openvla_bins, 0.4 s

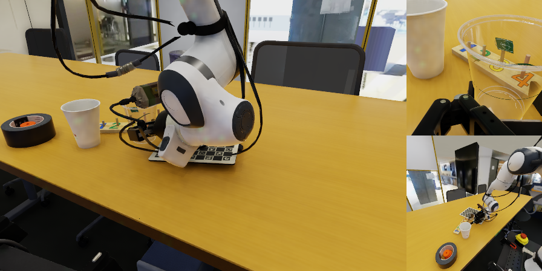R -158 -22 716, -67 0 75, 71 -32 63, 68. Camera 332, -1 -90 -44

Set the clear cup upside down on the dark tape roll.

127 87 107 120 134 114 81
